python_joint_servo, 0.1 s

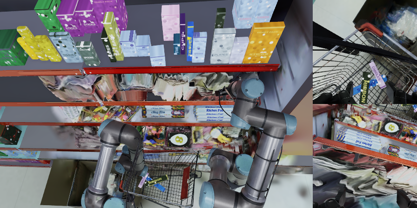R joints 54 -132 89 -77 -75 -28, 297 -352 569, 54 -7 -84, 9 100 -3, 88. L joints 53 -29 133 -179 -95 42, 316 289 -293, -25 8 -97, 95 23 -22, 62. Camera -240 79 1556, 51 -6 -86, -29 -95 -10
right.servo_j([0.938, -2.301, 1.559, -1.344, -1.308, -0.486])
right.gripper.move(0.088)
left.servo_j([0.933, -0.507, 2.313, -3.126, -1.657, 0.726])
left.gripper.move(0.062)

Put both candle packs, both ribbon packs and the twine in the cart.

right.servo_j([1.132, -2.243, 1.454, -1.417, -1.436, -0.305])
right.gripper.move(0.079)
left.servo_j([1.060, -0.729, 2.414, -3.029, -1.644, 0.576])
left.gripper.move(0.073)
